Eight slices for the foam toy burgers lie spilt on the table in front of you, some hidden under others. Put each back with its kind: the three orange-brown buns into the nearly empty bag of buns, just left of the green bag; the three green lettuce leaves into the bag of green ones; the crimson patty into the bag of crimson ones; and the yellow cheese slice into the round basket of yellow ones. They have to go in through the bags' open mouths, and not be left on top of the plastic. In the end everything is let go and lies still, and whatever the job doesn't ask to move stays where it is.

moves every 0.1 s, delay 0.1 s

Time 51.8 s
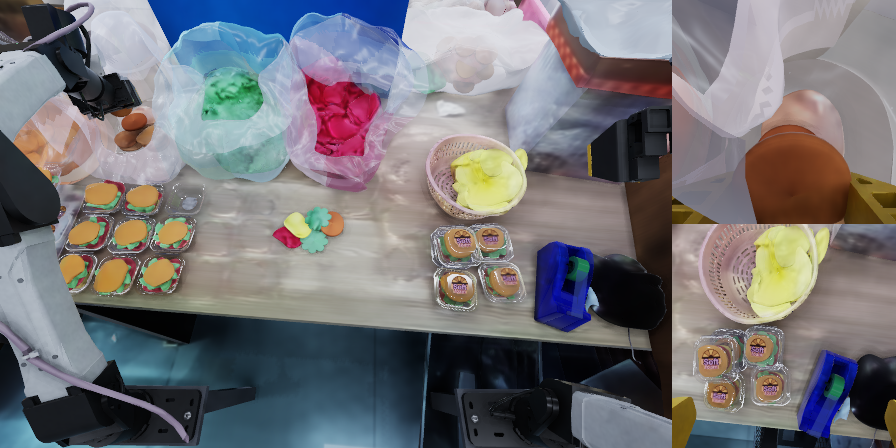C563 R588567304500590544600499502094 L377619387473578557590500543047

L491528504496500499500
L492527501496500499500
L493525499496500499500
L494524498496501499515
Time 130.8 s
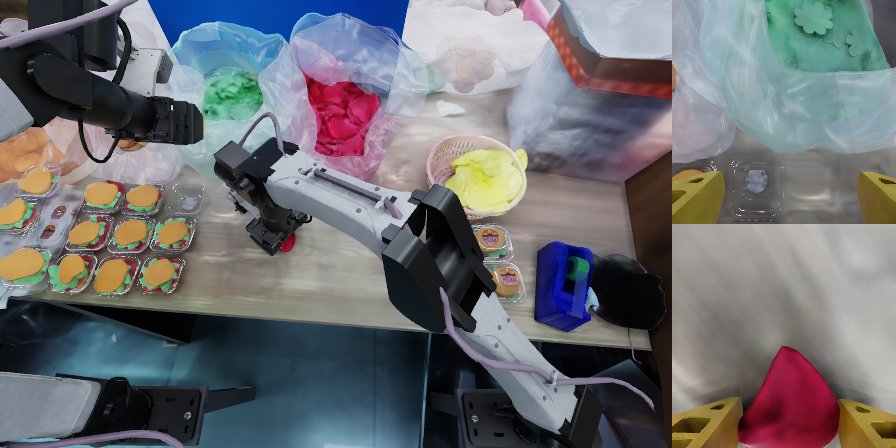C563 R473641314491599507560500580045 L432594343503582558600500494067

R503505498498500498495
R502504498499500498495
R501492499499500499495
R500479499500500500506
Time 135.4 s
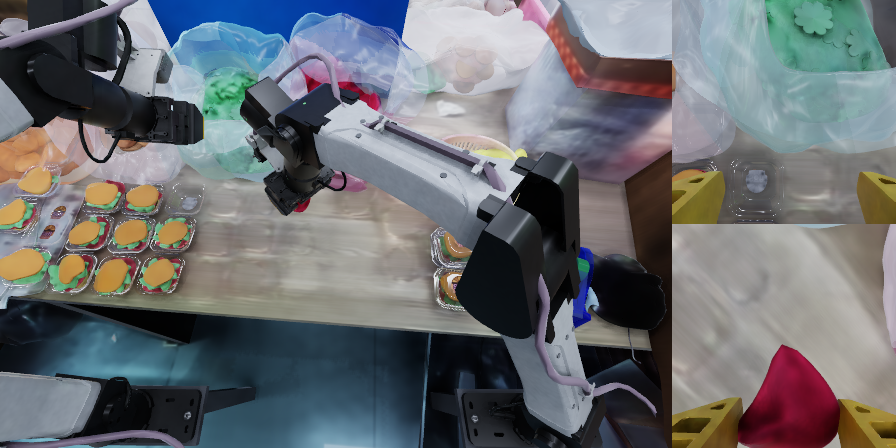C563 R483619328479595525574498568045 L432594343503582558600500494067

R537470536511515507500
R537468537512515508500
R537466536513515508500
R537466535513515508500
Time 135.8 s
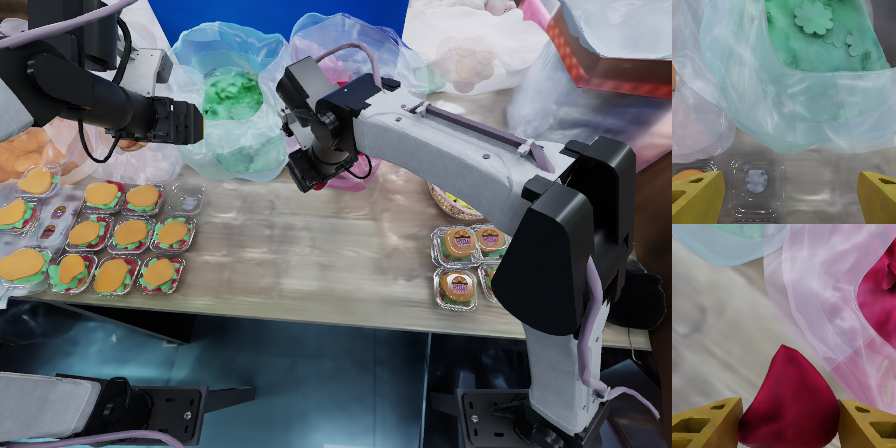C563 R492616339477590537583498556045 L432594343503582557600500494067

R536468535513516508500
R536471536513517508500
R531481538511514506500
R526490539509512505500
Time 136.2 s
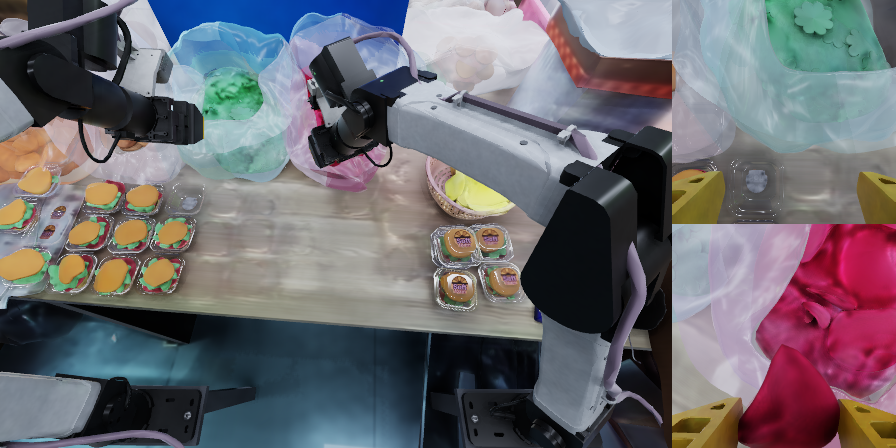C563 R501611351477583550590499543045 L432594343503582557600500494067

R516503538506508503500
R508518536503505501500
R502526534501503500500
R500523530
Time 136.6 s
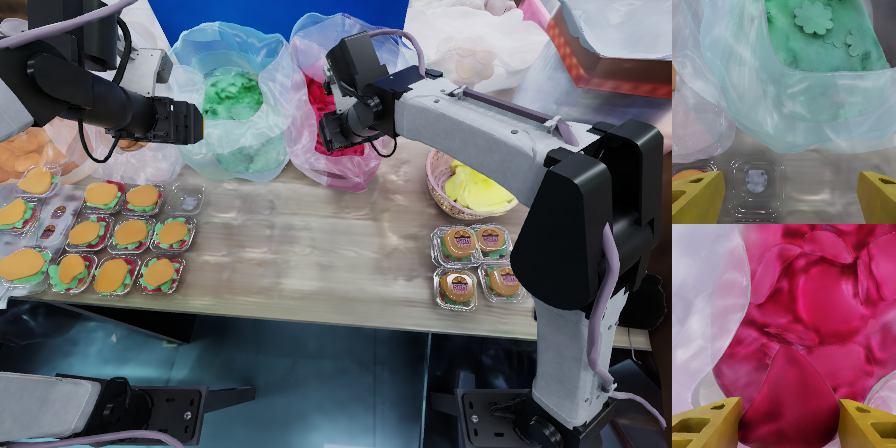C563 R504615361478580556593500537045 L432594343503582557600500494067

R500511528503501501500
R500503525504501502500
R501500522504501502500
R501500520504500501500
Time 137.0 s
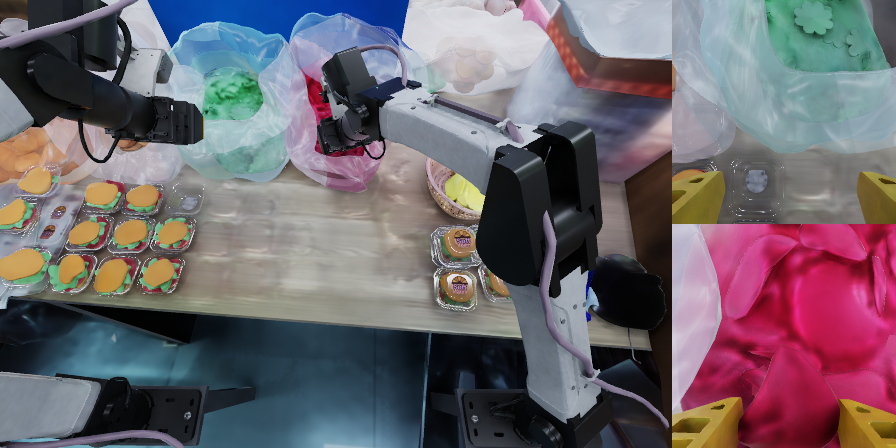C563 R503623367479581555594500535045 L432594343503582557600500494067

R502501518503500501500
R503500516
R504499515
R503498515503500501500
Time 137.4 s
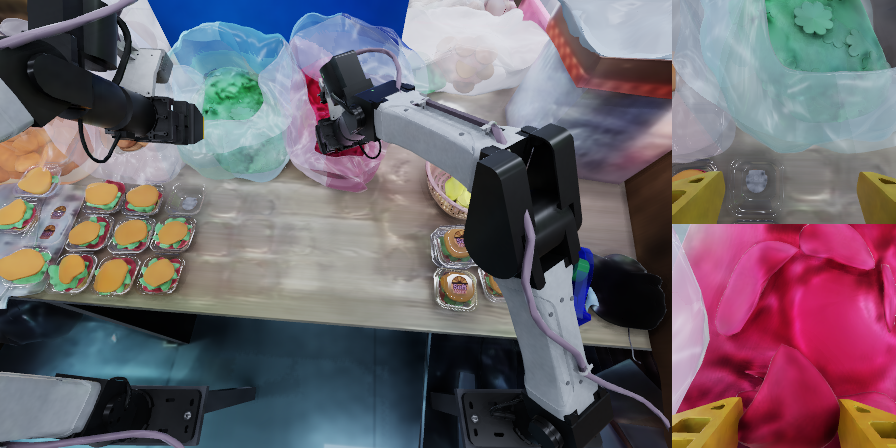C563 R502626370479581555594500535045 L432594343503582557600500494067

R503497515503500501500
R504496514
R505498512
R506498510
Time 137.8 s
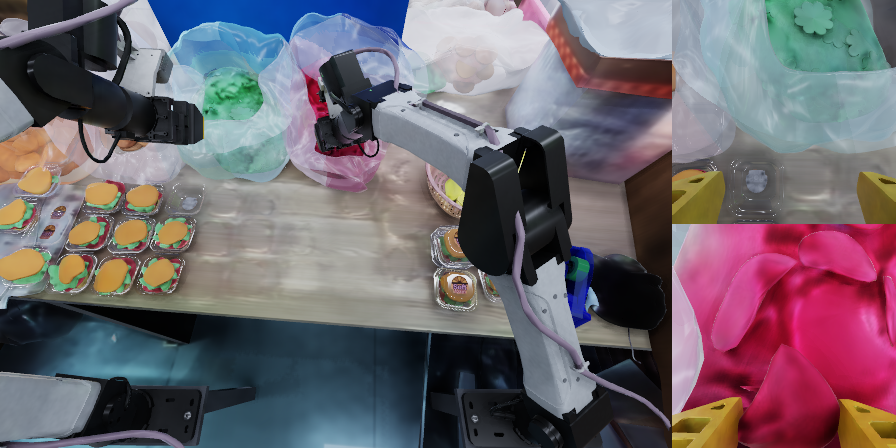C563 R501626372479580556594500535045 L432594343503582557600500494067

R506498509
R506497509502500500515
R506497509502500500515
R506497509502500500509
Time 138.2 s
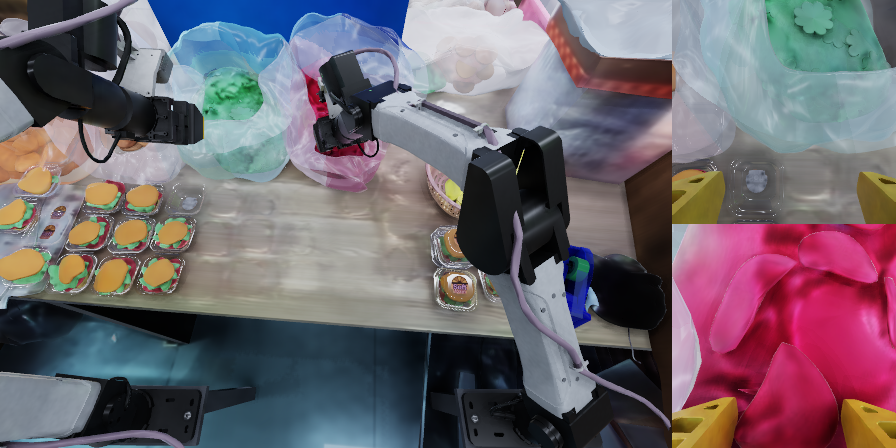C563 R501627372479580556594500535055 L432594343503582557600500494067

R506495509
R505494507
R503495505
R500497502
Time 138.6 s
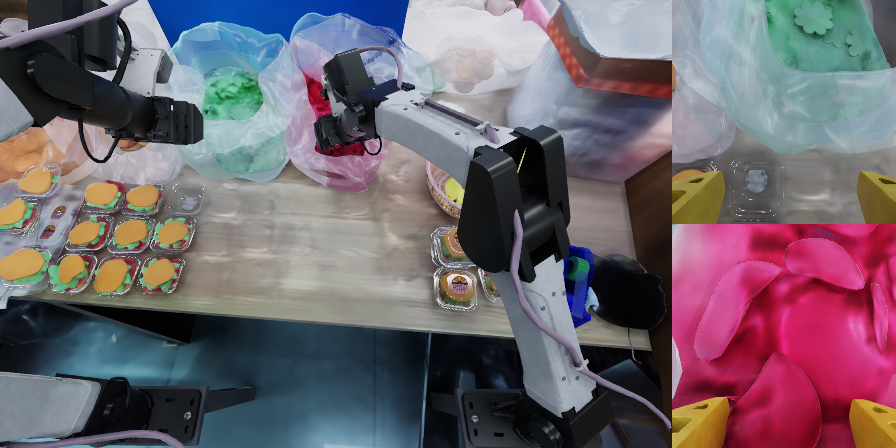C563 R503627374479579557594500535059 L432594343503582557600500494067

R499498501
hold
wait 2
R504482483
R509464467
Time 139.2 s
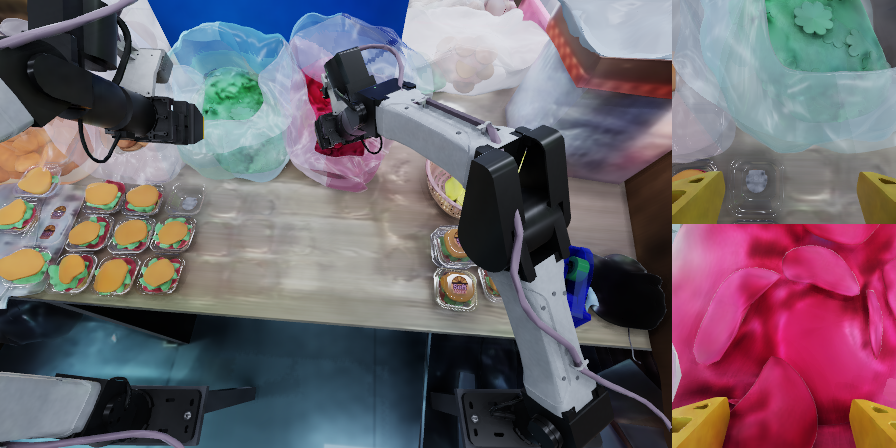C563 R503627374479579557594500535059 L432594343503582557600500494067

R514447452
R516429450
R518436453501501501500
R521453457499501500500
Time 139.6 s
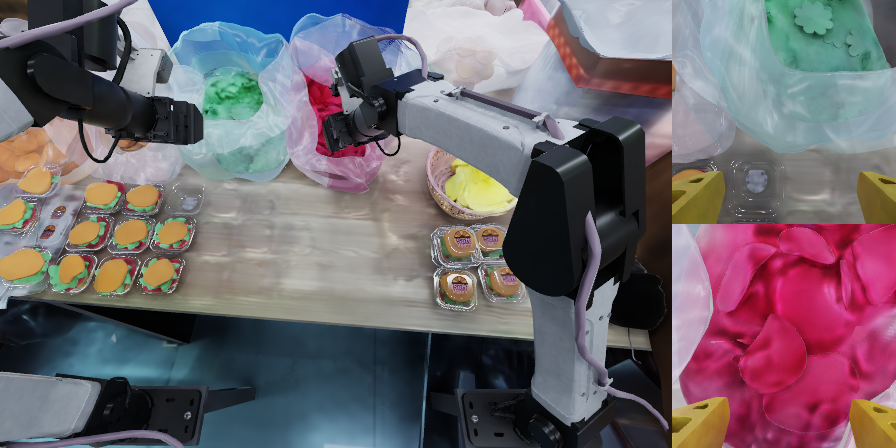C563 R508614363479580556593500536059 L432594343503582557600500494067

R529476463495502498500
R535490465491502497500
R539494468490502497500
R542492473491502497500
